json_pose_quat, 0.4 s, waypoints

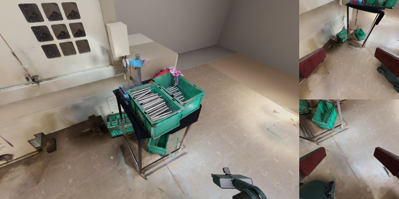R 562 -414 -190, 50 -3 -87, -2 -100 2, 86. L 471 689 118, 66 -45 -60, -56 -83 0, 86. Base. Head 0 42. Camera 304 -1 638, 74 0 -67, 0 -100 0
{"right": {"position": [0.562, -0.414, -0.190], "rotation": [0.012, 0.966, -0.005, 0.257], "gripper": 0.086}, "left": {"position": [0.471, 0.689, 0.118], "rotation": [0.130, 0.856, -0.263, 0.425], "gripper": 0.086}, "base": [0.000, 0.000, 0.000], "head": [0.000, 0.731]}

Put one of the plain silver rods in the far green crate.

{"right": {"position": [0.562, -0.413, -0.191], "rotation": [0.012, 0.966, -0.004, 0.257]}, "left": {"position": [0.471, 0.690, 0.120], "rotation": [0.129, 0.856, -0.262, 0.427]}, "base": [0.010, -0.004, -0.018]}
